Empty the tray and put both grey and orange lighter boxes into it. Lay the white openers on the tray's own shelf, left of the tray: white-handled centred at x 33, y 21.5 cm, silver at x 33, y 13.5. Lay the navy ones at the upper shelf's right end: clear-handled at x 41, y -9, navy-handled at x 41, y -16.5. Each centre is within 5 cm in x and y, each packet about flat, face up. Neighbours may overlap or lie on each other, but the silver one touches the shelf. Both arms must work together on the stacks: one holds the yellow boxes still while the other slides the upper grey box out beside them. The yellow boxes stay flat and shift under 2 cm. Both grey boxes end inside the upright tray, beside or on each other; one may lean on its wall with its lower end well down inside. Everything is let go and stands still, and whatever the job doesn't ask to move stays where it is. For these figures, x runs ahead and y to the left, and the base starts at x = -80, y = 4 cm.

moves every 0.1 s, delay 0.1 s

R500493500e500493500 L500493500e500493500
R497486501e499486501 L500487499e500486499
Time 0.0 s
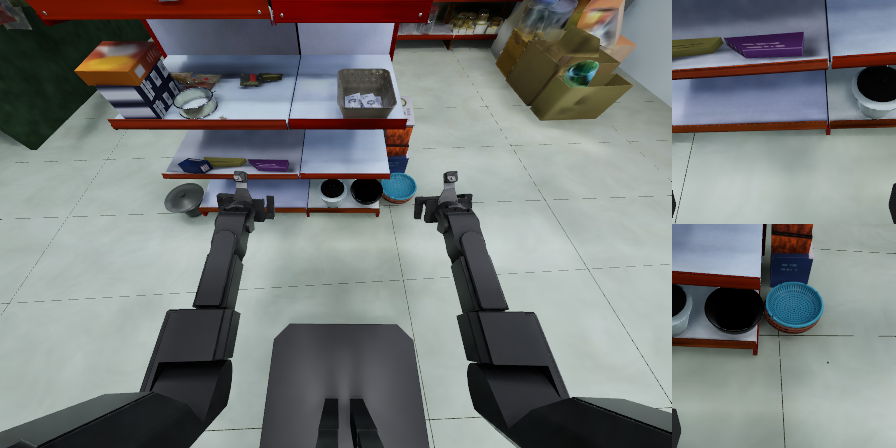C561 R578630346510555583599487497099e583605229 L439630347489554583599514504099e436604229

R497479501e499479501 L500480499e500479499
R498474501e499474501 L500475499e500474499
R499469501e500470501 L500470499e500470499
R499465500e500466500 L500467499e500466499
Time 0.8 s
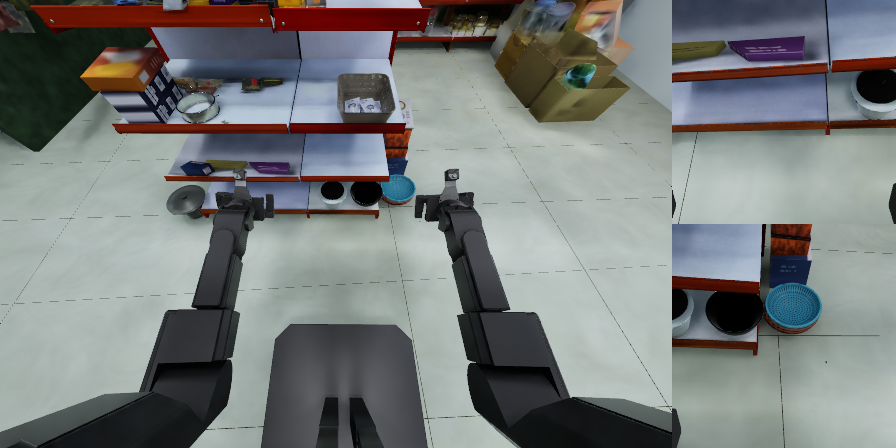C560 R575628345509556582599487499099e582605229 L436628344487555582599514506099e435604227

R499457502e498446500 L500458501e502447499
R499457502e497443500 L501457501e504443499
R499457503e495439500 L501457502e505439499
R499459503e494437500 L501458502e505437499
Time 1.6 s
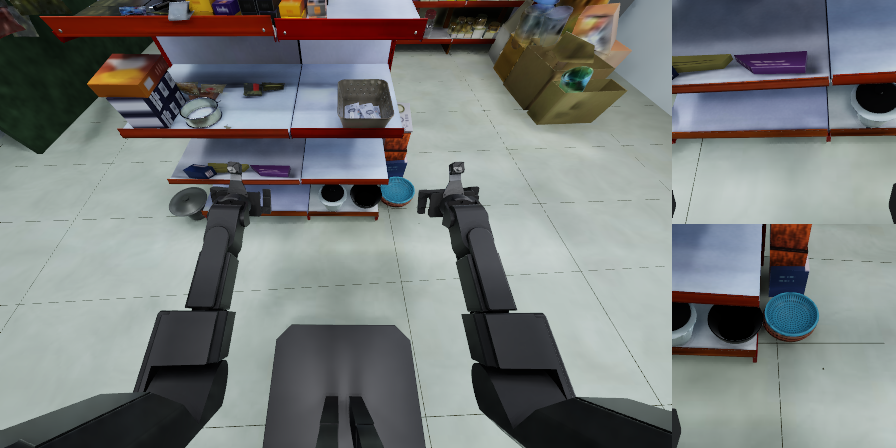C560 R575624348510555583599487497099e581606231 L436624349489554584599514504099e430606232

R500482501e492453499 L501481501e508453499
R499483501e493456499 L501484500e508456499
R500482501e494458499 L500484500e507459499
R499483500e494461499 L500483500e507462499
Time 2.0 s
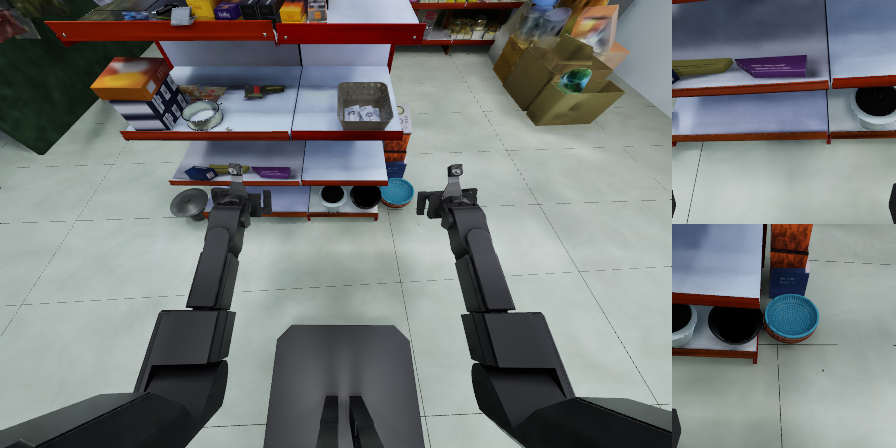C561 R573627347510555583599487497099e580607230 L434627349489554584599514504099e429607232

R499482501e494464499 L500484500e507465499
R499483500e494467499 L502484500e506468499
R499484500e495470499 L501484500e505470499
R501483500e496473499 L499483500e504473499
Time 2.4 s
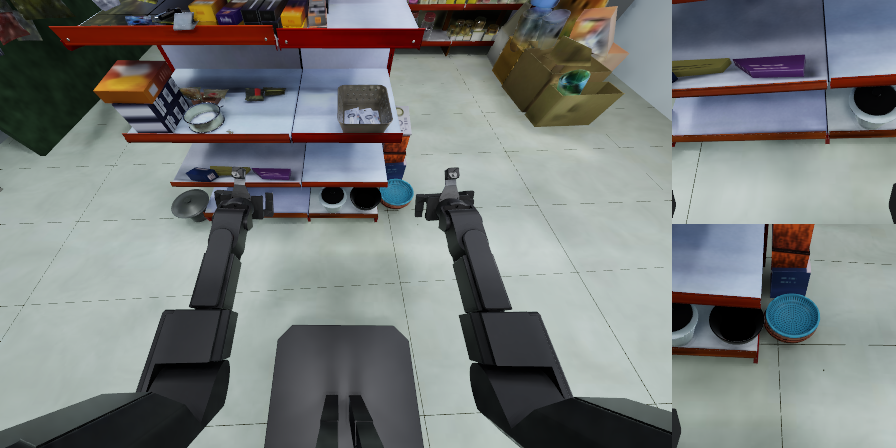C560 R573629349510555583599487498099e579606232 L435629350490554584599514503099e429606233

R501484500e498475499 L499484499e503476499
R500484500e498478499 L499484499e502478499
R499484500e499481499 L499484499e500481499
R499486500e499484499 L499486499e500484499
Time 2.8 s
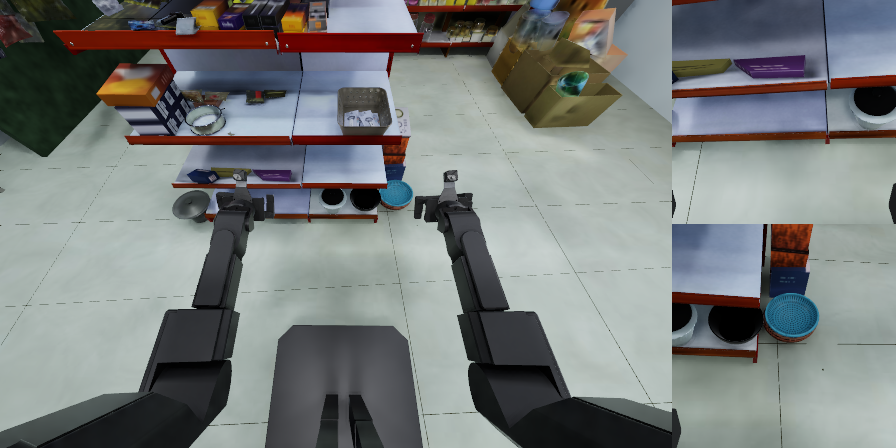C560 R574631349510556582599486497099e579606233 L435630351489554584599514503099e431606234

R500488500e499487499 L500489500e500487499
R499491500e499490499 L500492500e500490499
R500494500 L500495500
R499497501 L500497500
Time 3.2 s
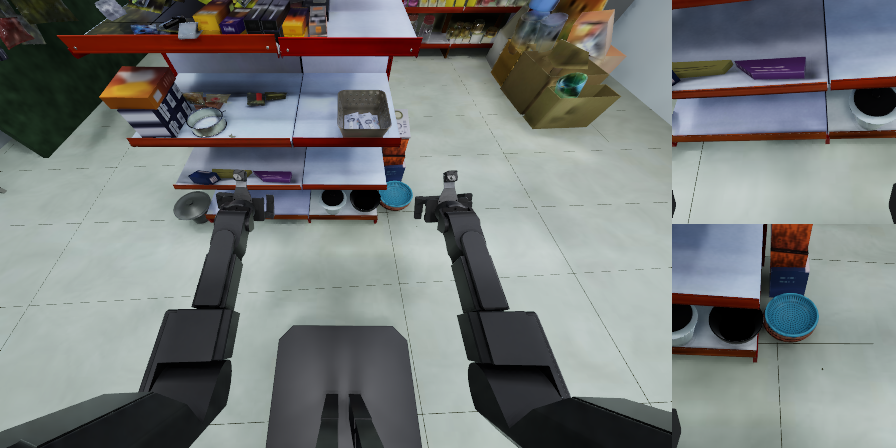C560 R574631349510556582599487497099e580606232 L436630350489554583599514504099e432605233

R499498501 L500498500
R499498501
R499498501
R499498501
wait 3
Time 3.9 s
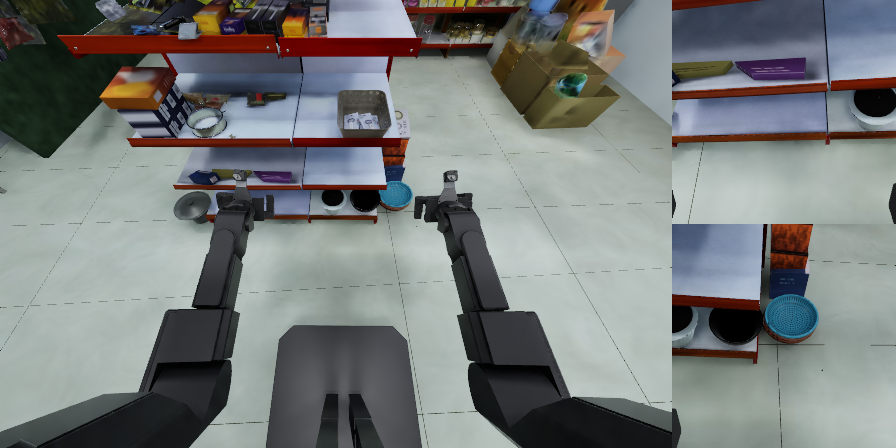C560 R575630348510556582599487498099e580605231 L436629349489554583599514504099e433605232

B505502501
B509504501
B514506501
B517508500
B518509500
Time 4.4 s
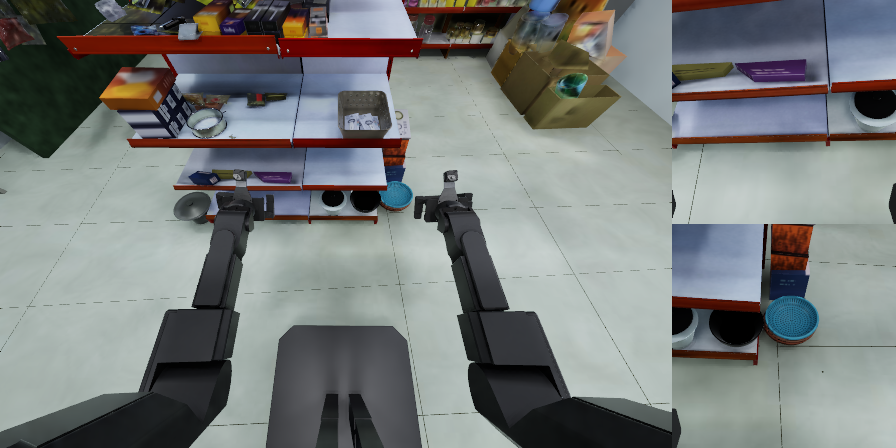C560 R575633349511556582599487496099e578608232 L436632353490554584599514502099e430608235

B518510500
B518510500
B518510500
B518510500
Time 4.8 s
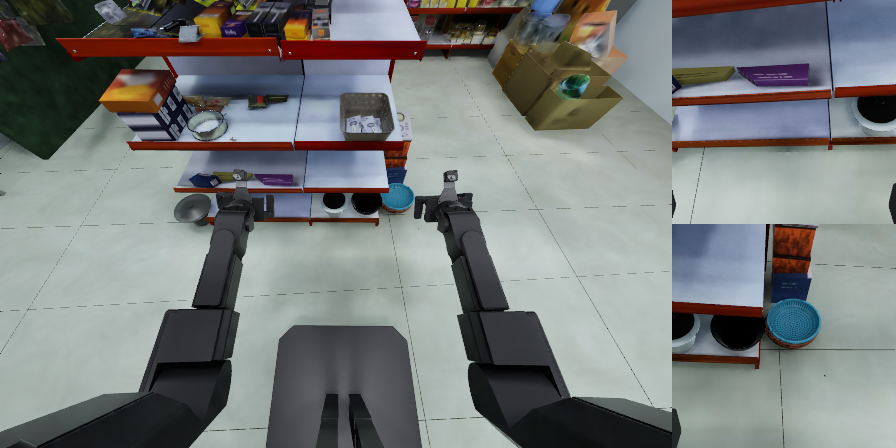C560 R573632350509556583599486498099e579607233 L435631351489554584599514504099e431607233

B518510500
B518510500
B518509501
B519509501
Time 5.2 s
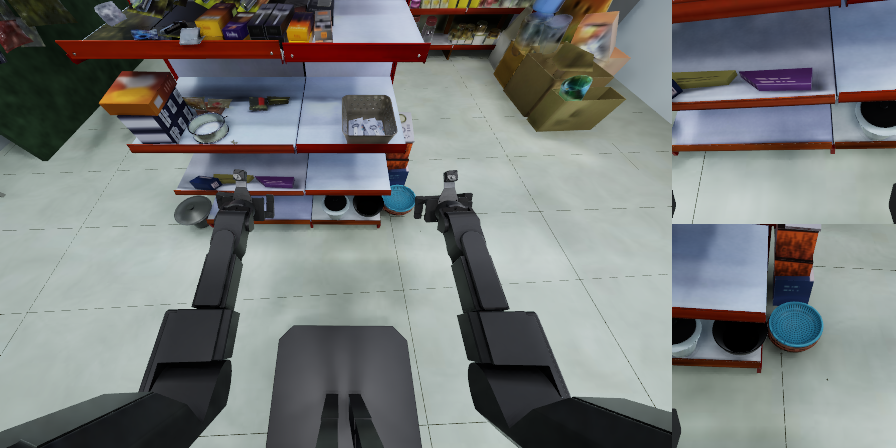C559 R574630349511556582599486496099e578605232 L436629352490554584599514502099e430605235

B519509500
B518509500
B518510501
B518510501
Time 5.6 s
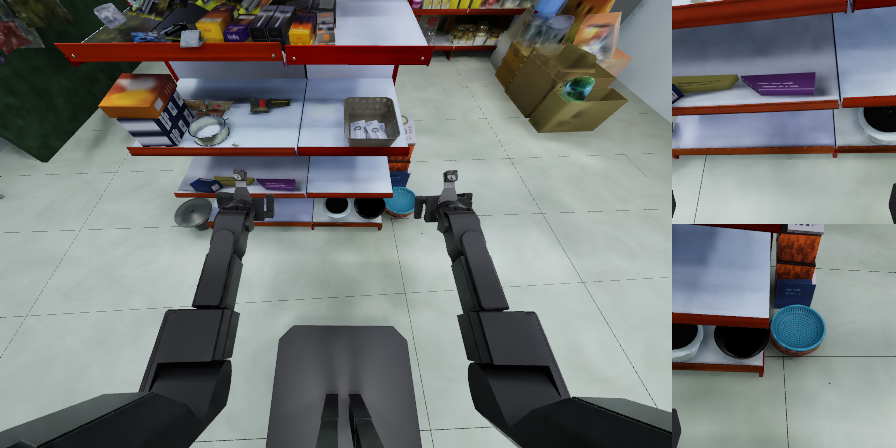C560 R577634345510556583599486497099e582610228 L438633347490554584599514503099e434609229

B518510500
B518510500
B518510501
B518509501
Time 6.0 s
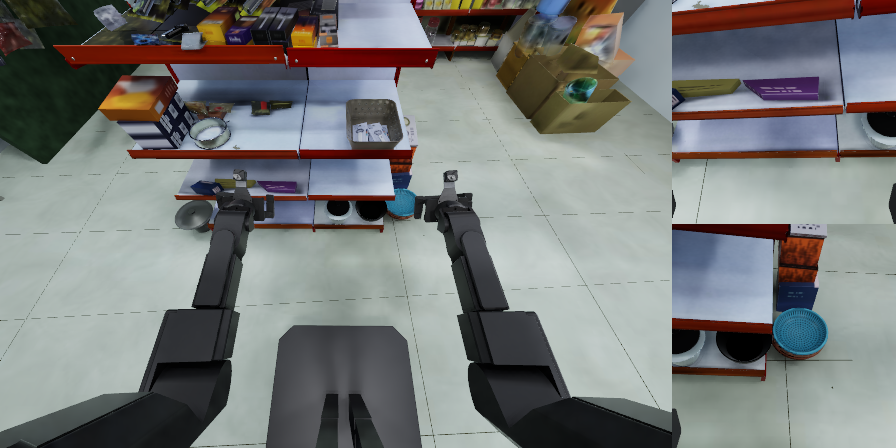C560 R567632349509556583599486498099e573607232 L429631350489554584599514504099e425607233

B518509500
B519509500
B519510500
B519510500
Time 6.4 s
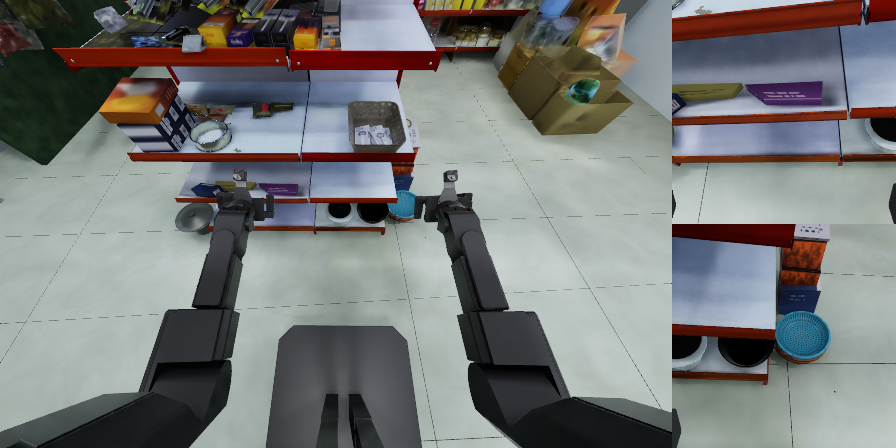C560 R574632347510556583599486497099e580608230 L436632349489554584599514503099e432607231

B518510501
B518510501
B518509500
B518509500
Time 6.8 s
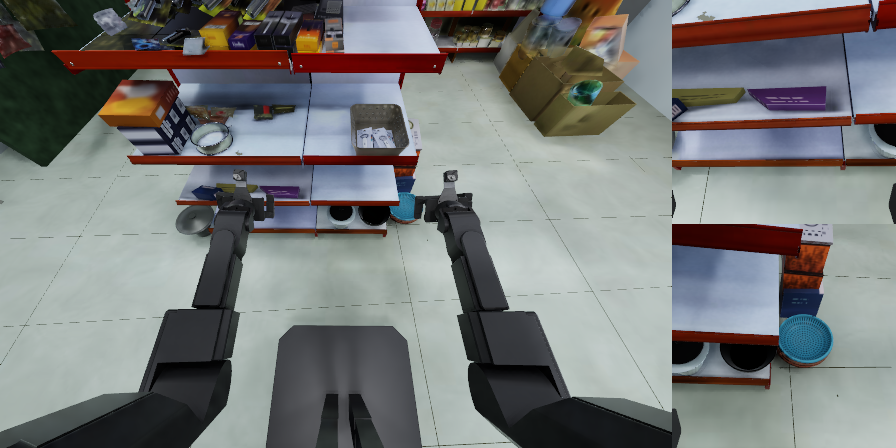C560 R574632349509556583599486498099e580607232 L436631350489554584599514504099e432607233

B518509501
B518510501
B518510500
B518510500
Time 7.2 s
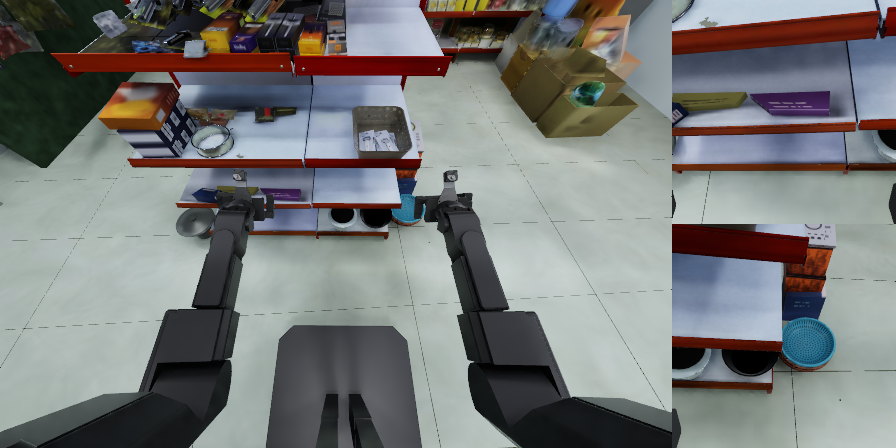C560 R574628350510556583599486497099e579604234 L435628352489554584599514504099e431603235

B518510501
B518509501
B519509500
B519509500
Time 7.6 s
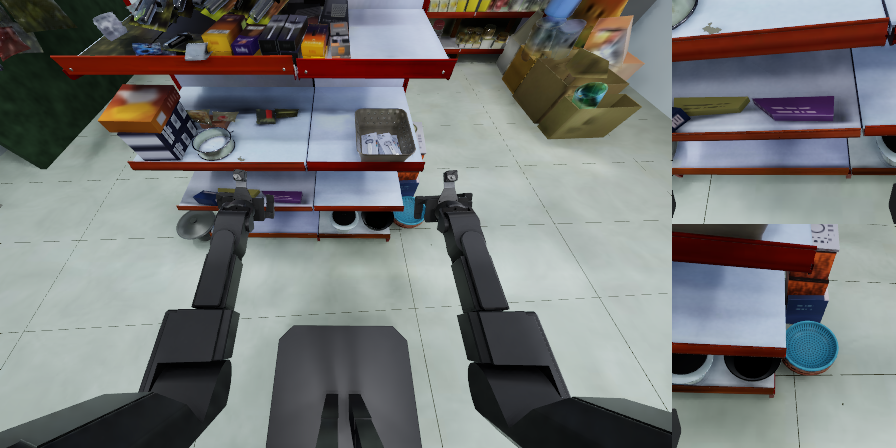C560 R571627351509556583599486498099e577603234 L433627351489554584599514504099e429602234

B519510501
B518510501
B518510500
B518510500
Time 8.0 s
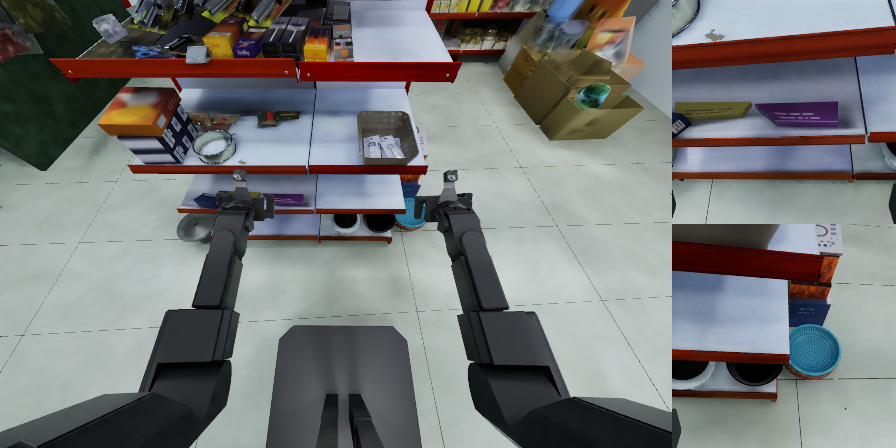C561 R572632346509556583599486498099e578607229 L434631347489554584599514504099e430607229

B518509501
B518509501
B518509500
B518510500
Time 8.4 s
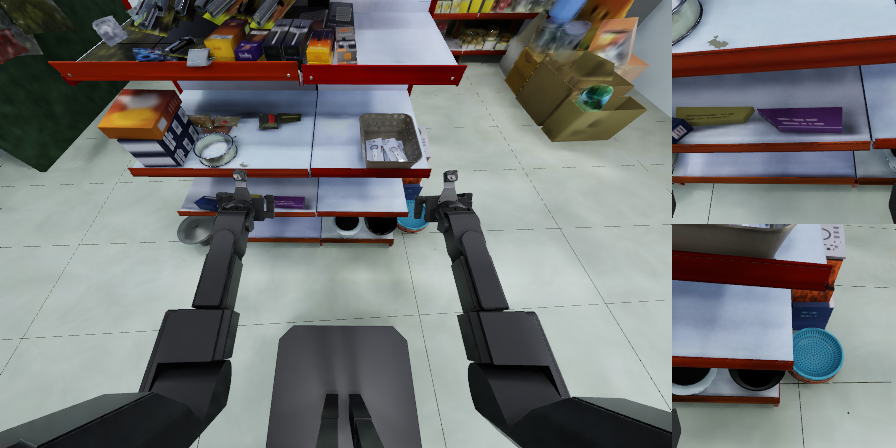C560 R573632349510556583599486498099e578608232 L434632350489554584599514504099e430607233

B518510501
B518510501
B519510501
B519509500
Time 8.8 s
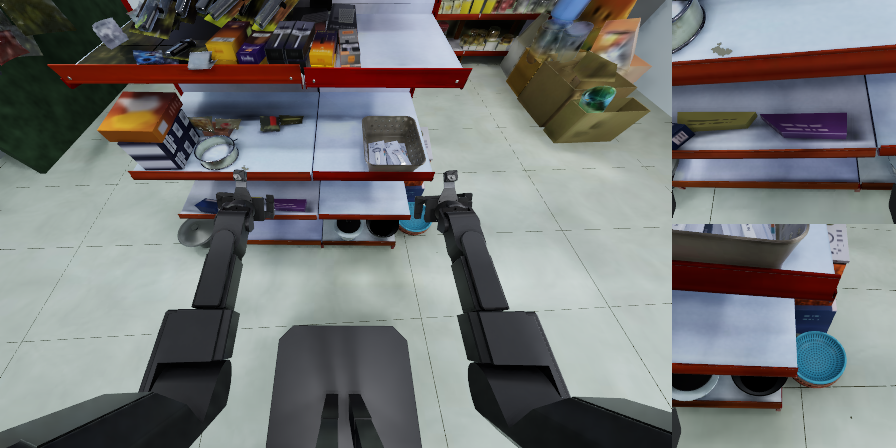C560 R574633346509556583599486499099e580608230 L435632346488554583599514505099e432608229

B519509500
B518509501
B518510501
B518510500
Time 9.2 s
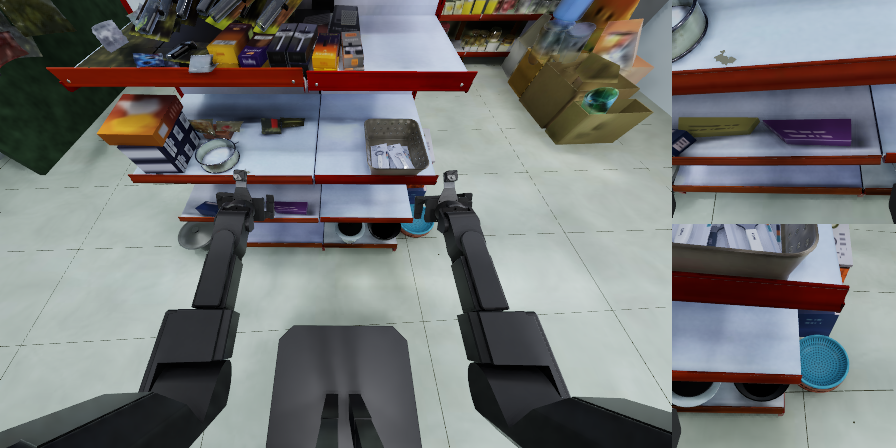C560 R577630350509556583599486498099e583606233 L439630351489554583599514504099e435605233

B518510500
B518510500
B518509500
B518509501
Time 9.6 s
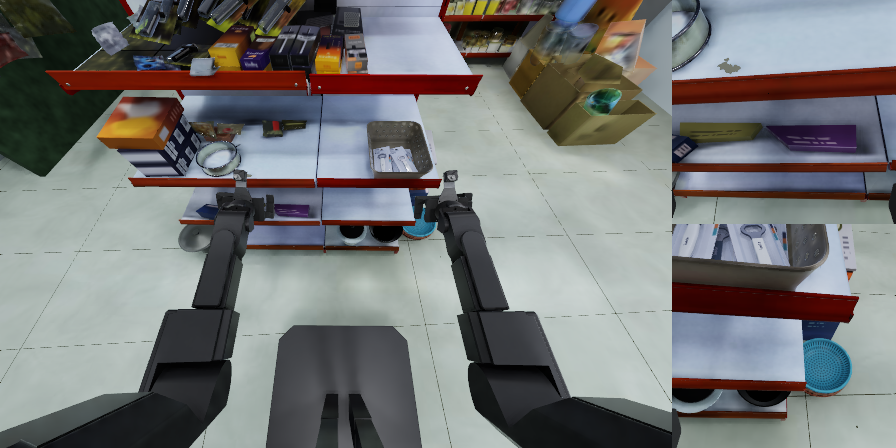C560 R575631348509556583599486498099e581607231 L437631349489554584599514504099e433606232

B518509501
B518510500
B518510500
B518510501
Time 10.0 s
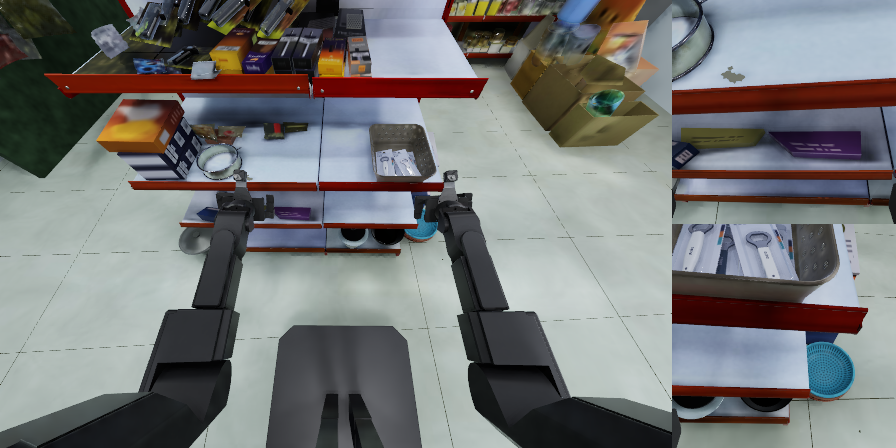C560 R579629351510556583599486497099e584604234 L441628352489554584599514503099e436604235

B519510501
B519509501
B519509500
B518509500
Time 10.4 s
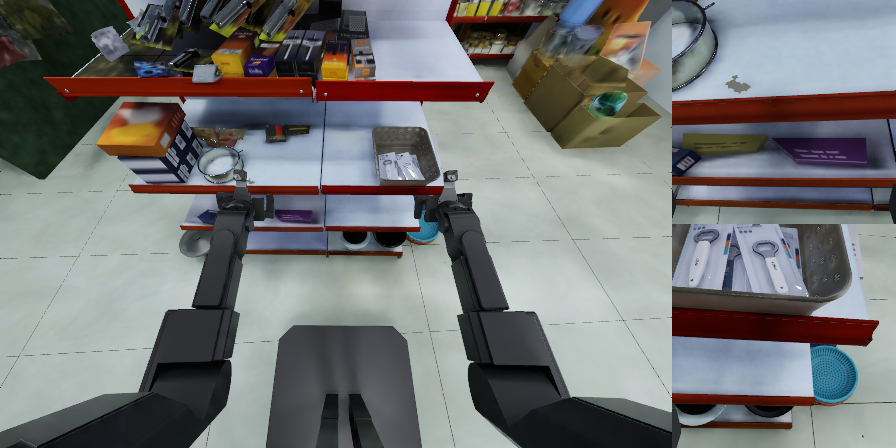C560 R574634347509556583599486498099e580609230 L436633348489554584599514504099e432609231

B518510501
B518510501
B518510500
B518510500
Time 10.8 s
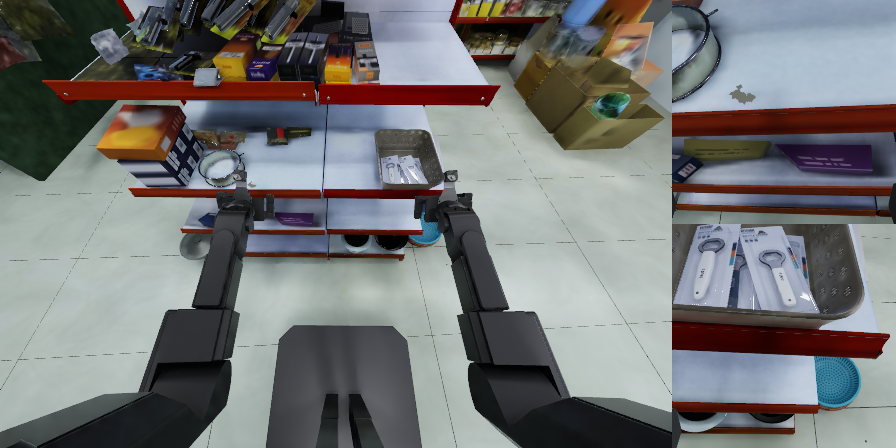C561 R572634347510556583599486497099e577609230 L433633348489554584599514504099e429609231

B518509501
B518509501
B518509500
B518510500
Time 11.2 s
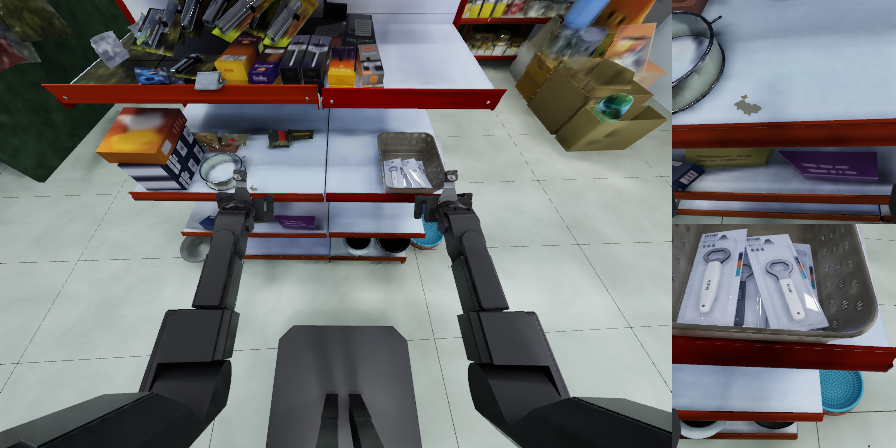C561 R574632347510556583599486497099e579607230 L435631349490554584599514503099e431607232

B519510500
B519510501
B519510501
B518509500
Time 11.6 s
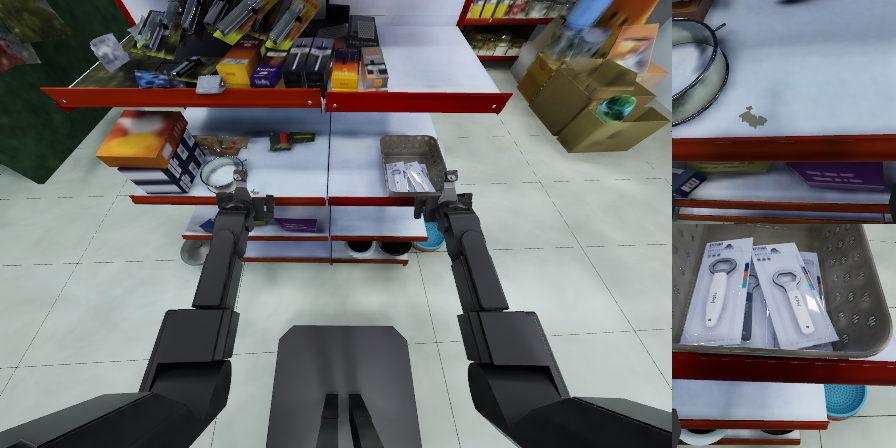C560 R573630349509556583599486498099e579606232 L434629349489554583599514504099e431605232

B518509500
B518509501
B518510501
B518510500
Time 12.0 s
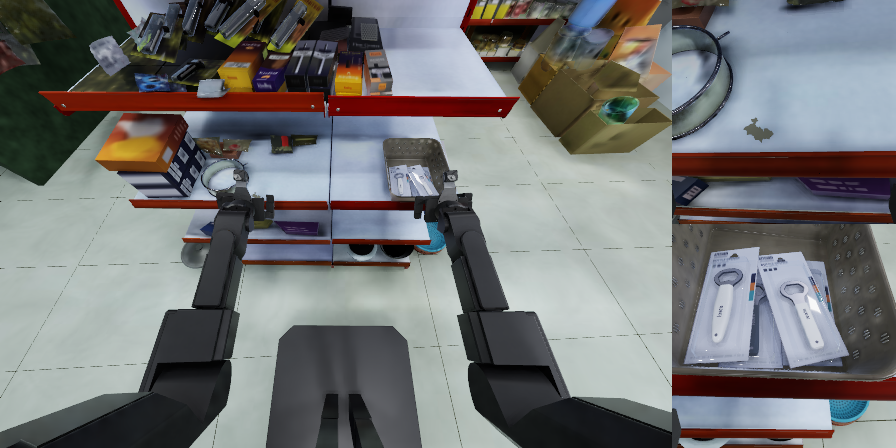C560 R575628345510556583599486497099e580603228 L437627347490554584599514503099e432603230

B518510500
B518510501
B518509501
B518509500
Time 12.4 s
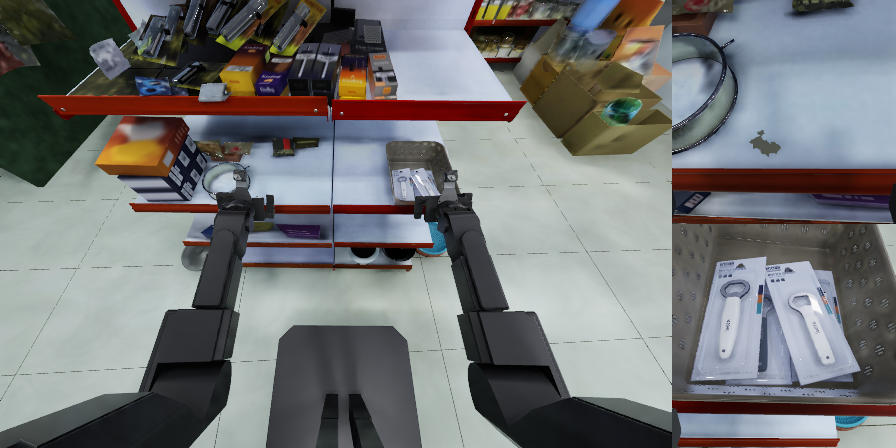C560 R568635348510556583599486497099e574610231 L430634349489554584599514504099e426610232

B519509500
B519510501
B519510500
B518510500
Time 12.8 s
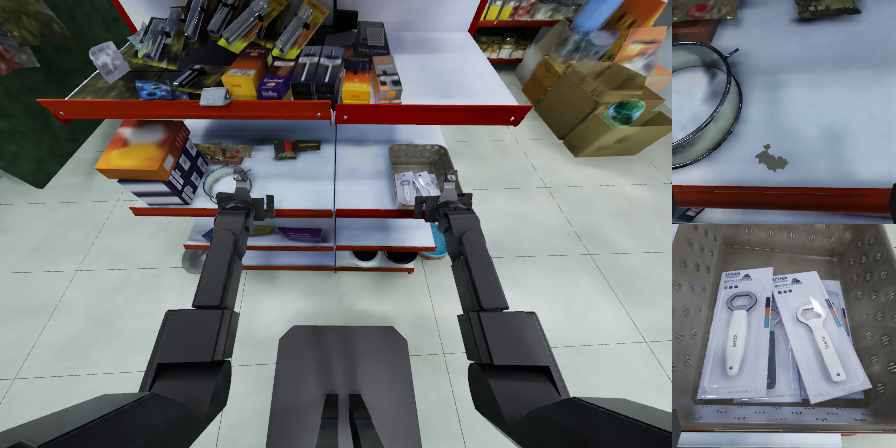C561 R577636342511556582599486496099e581612225 L439636345491554584599514502099e433611228

B518510501
B518510501
B518509500
B518509500
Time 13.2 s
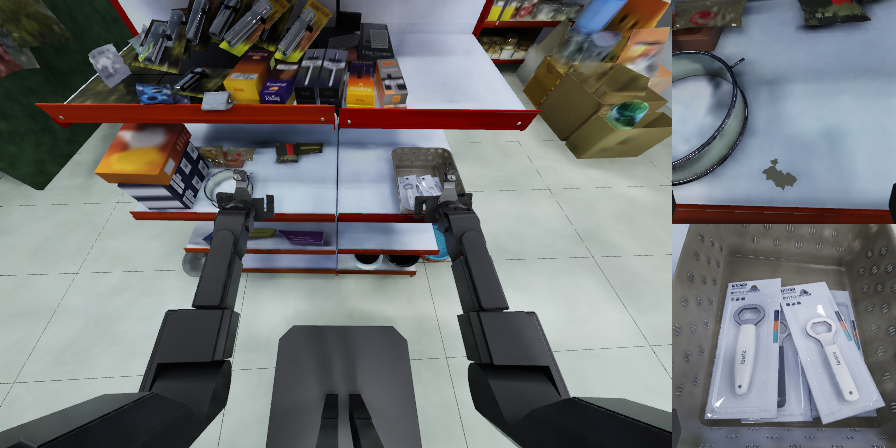C560 R575632353510556582599486497099e580607236 L437631356490554584599514503099e432607238

B518509501
B518510501
B518510500
B519510500
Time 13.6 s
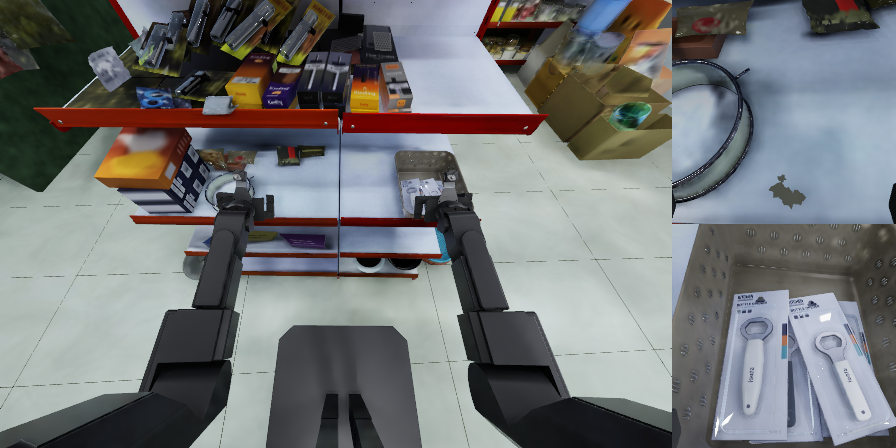C560 R574630351509556583599486498099e580605235 L436629352489554584599514504099e432605235

B519510501
B519509501
B518509500
B518509500
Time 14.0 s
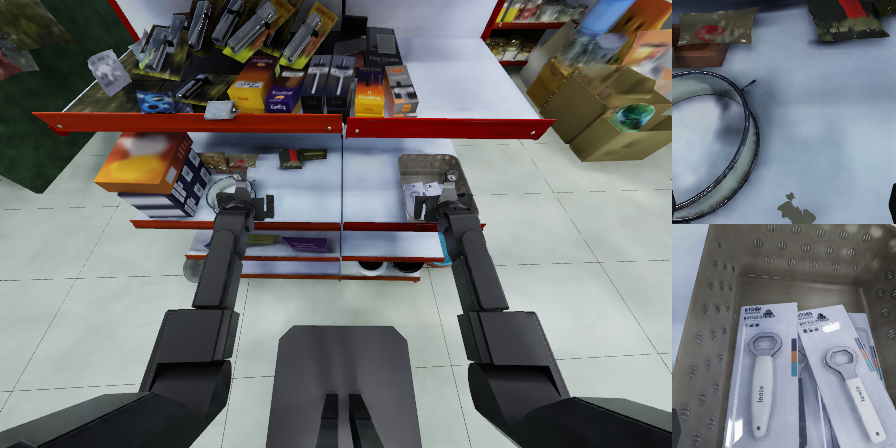C560 R573631348509556583599486499099e580606231 L435630348488554583599514505099e432606230

B518510501
B518510501
B518510500
B518510500
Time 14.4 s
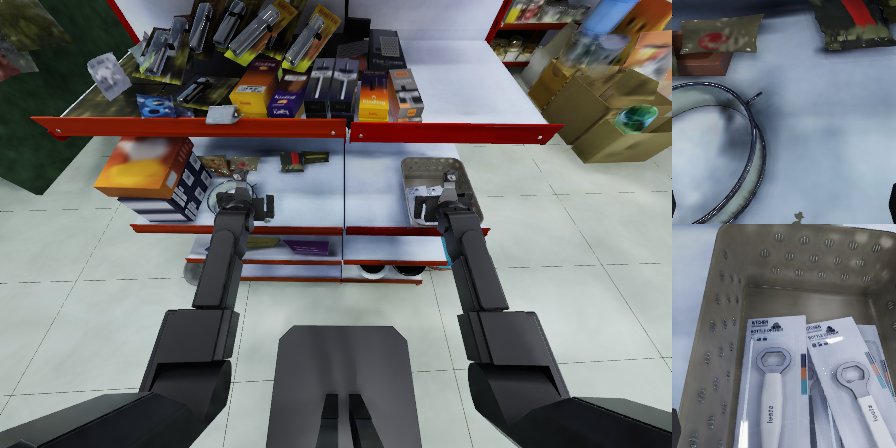C560 R573631348510556583599486498099e578607231 L434631349489554584599514504099e430606231

B514507501
B509505501
B505503500
hold
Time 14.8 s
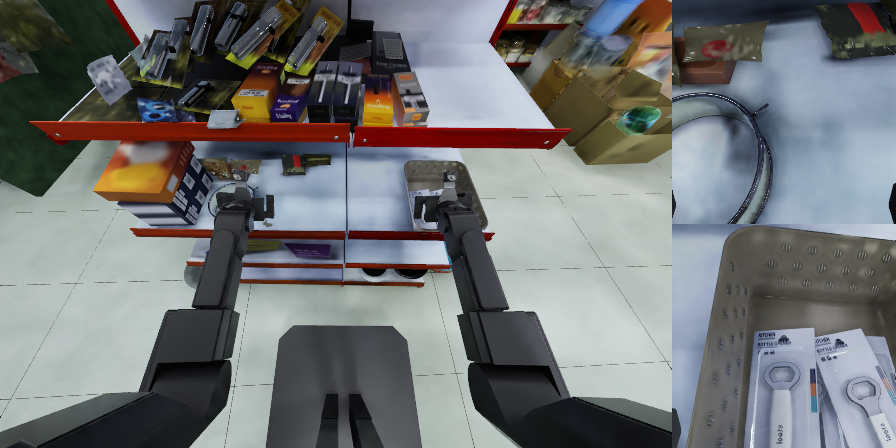C561 R573633350510556583599486498099e579608233 L435632351489554584599514504099e431608233

hold
hold
R510504503495498501480
R519508506490497502480
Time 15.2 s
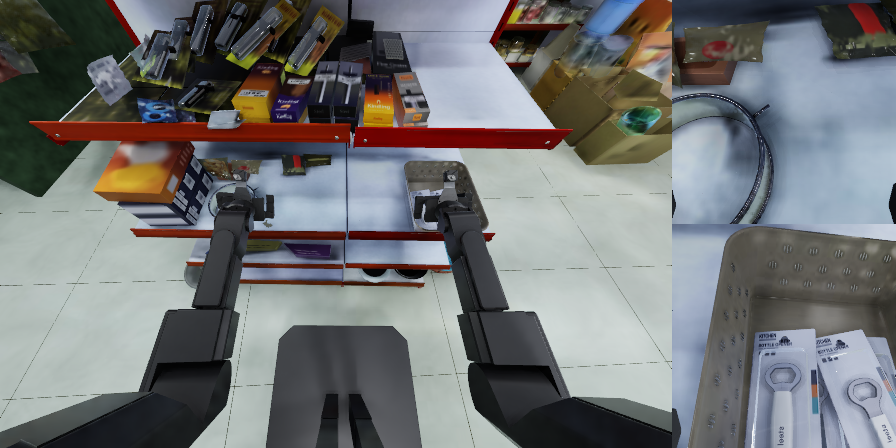C560 R575634349508557582599487499094e582608233 L437633351490554584599514503099e433608234

R536509512488497502491
R545510514486497501500
R546514512484497501500
R541515511484497502500
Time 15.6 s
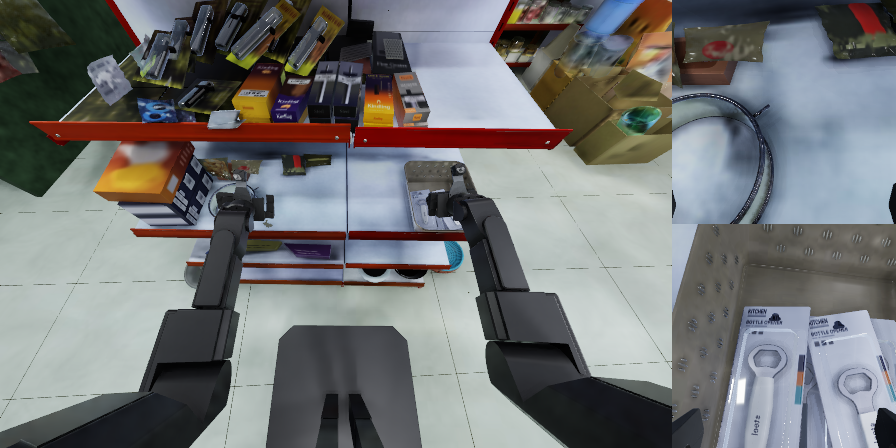C560 R584638353500571570599493508078e590604241 L437633351490554584599514503099e433608234

R542519511484498502500
R542522511484498503500
R532531506489499501500
R521540501494501500500
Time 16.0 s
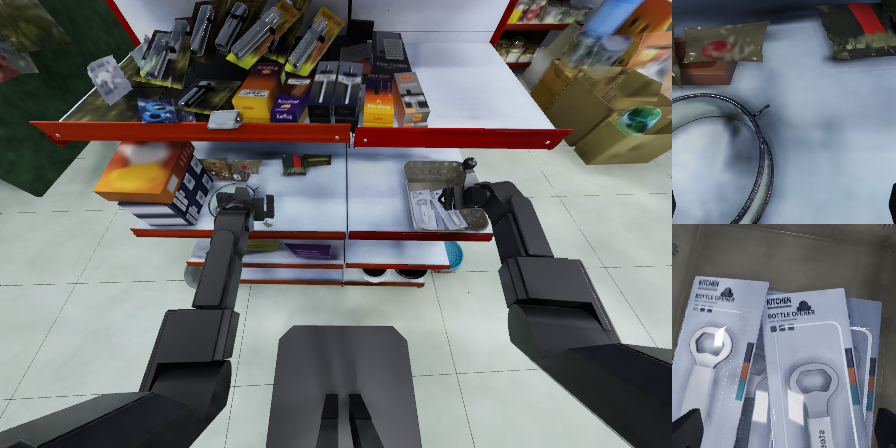C560 R597644358493583556599499515078e599597253 L437633351490554584599514503099e433608234

R507533493494500500500
R503519492495500500500
hold
R501498501
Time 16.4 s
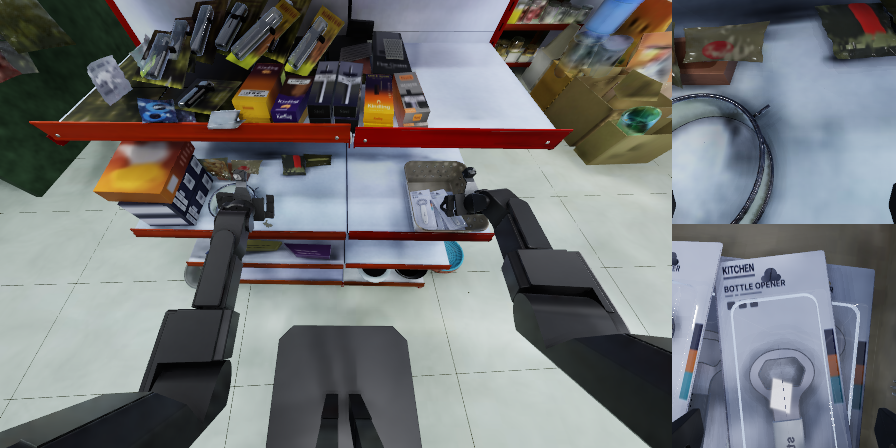C560 R601654357493586551599500514078e601595256 L437633351490554584599514503099e433608234

R501498501
R501498501
R501498501
R502498501
R501498501
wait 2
R500506500
R500512500
R500516498
R500518496
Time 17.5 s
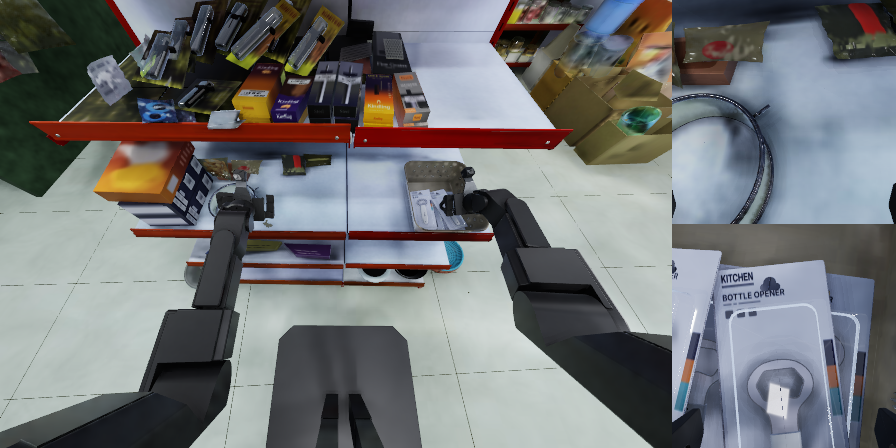C560 R601656358493585553599499515078e601594257 L437633351490554584599514503099e433608234

R498515496
R497512497
R497511497
R497510496
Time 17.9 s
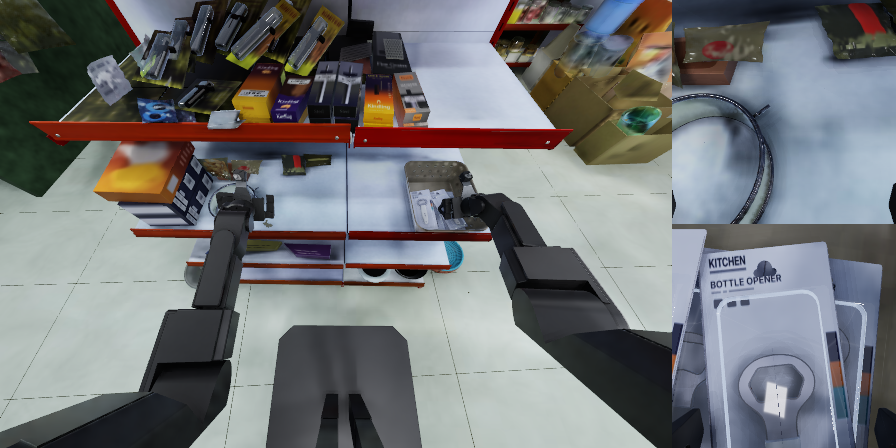C560 R601659358494585552599499515078e600594259 L437633351490554584599514503099e433608234

R498509496
R498507495
R498506495
R498506496
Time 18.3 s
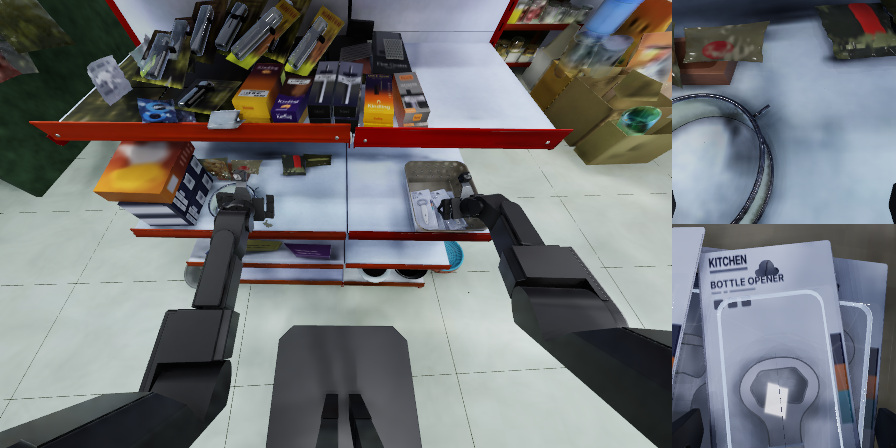C560 R601660358493585553599499515078e600594259 L437633351490554584599514503099e433608234

R498505496
R498506495
R498504497
R498502498
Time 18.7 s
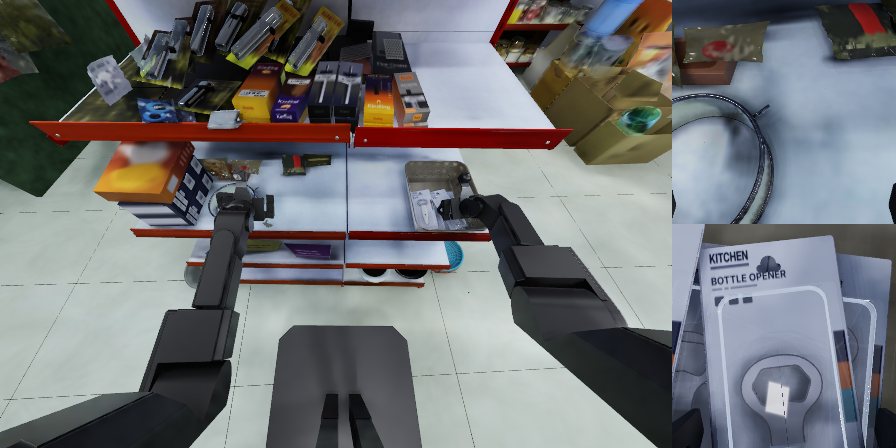C560 R601661358493585552599499515078e600594259 L437633351490554584599514503099e433608234

R499502498
R498501499
R499501499
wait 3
R500502499
R499504499
R500504499
R500503498
R500503499
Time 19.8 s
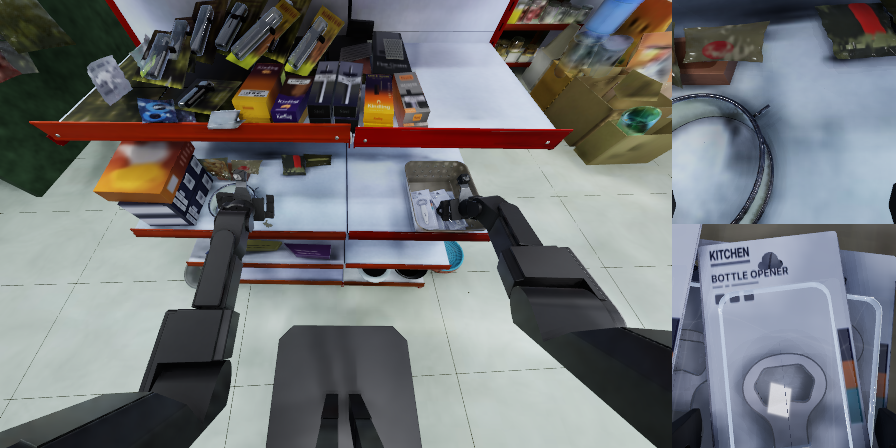C560 R601662358493585552599499514078e600594259 L437633351490554584599514503099e433608234

R500503499
R500503498
R500502498
R500502498
R500503498
R500503498499500500484
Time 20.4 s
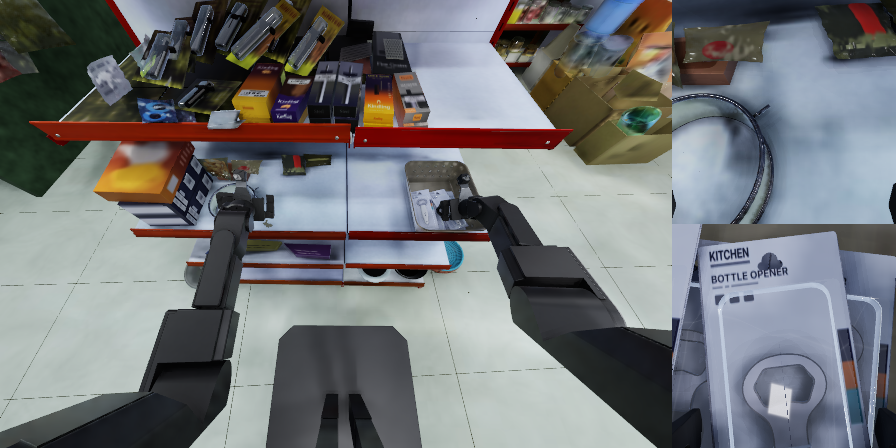C560 R601662358493585553599499514078e600594260 L437633351490554584599514503099e433608234

R500503498499500500484
R500503498498500500490
R500504497498500500494
R500500498499505500494
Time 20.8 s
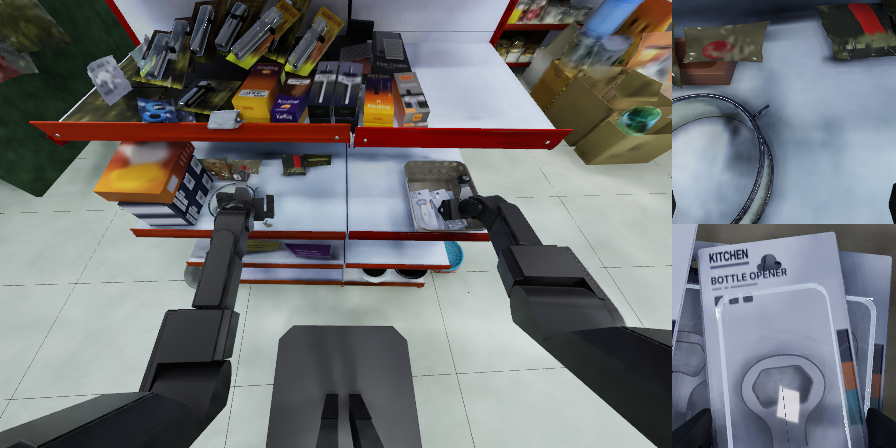C560 R601662358493585553599500514069e599594260 L437633351490554584599514503099e433608234

R500497499499510500494
R497484500500510500504
R497471502501507501500
R496456505503503501500
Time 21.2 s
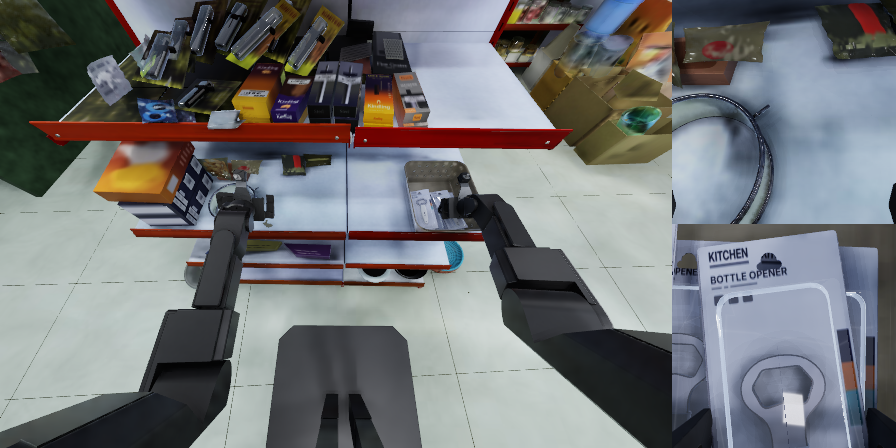C560 R600661356500588548600499503069e597596258 L437633351490554584599514503099e433608234

R497442510505501500500
R498438514507500500500
R498440513508500500500
R501460509506501500500
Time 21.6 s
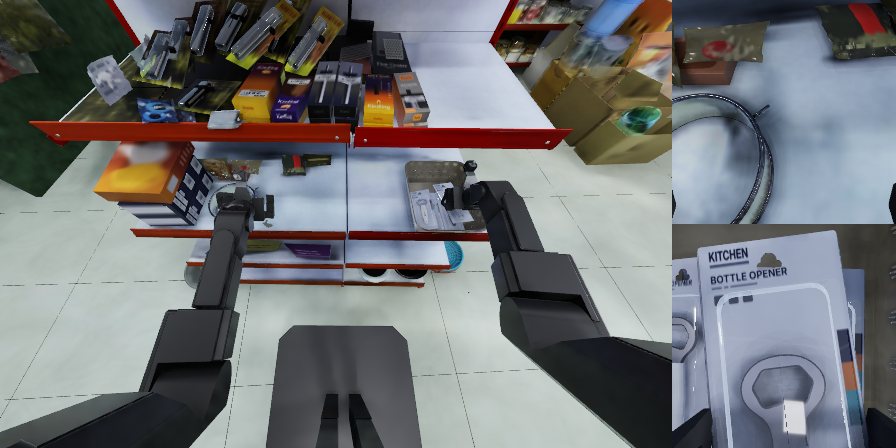C560 R598646356500588547600499501069e596598255 L437633351490554584599514503099e433608234

R502477507506500500500
R504488505503500500500
R504490503
R504489504503501501500
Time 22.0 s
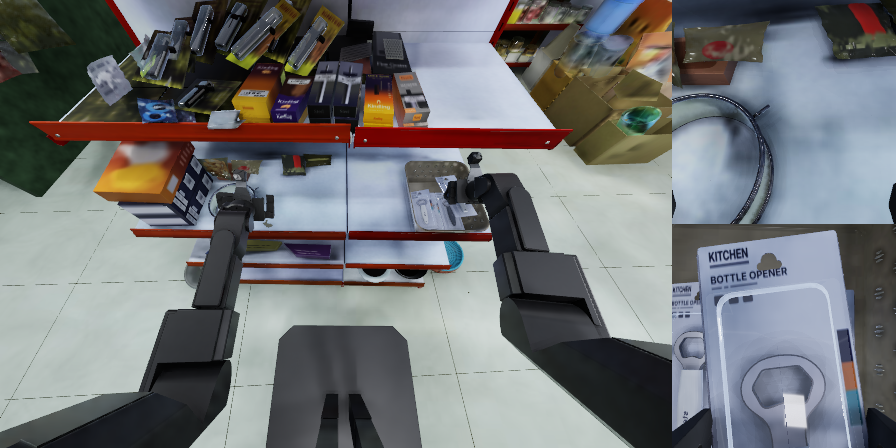C560 R597641357500587549600499501069e596598254 L437633351490554584599514503099e433608234

R504488505503501501500
R504490504
R502492504
R502495502
